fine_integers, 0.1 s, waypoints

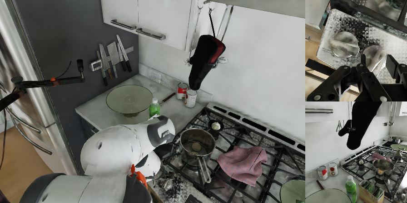R 262 69 78, 42 1 -91, 40 -90 17, 38. Camera -117 -214 892, 56 53 -63, 70 -72 2
26174,6875,7757,29138,6714,6468,3761

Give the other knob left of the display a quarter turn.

26449,5795,7347,29926,4207,6952,3767
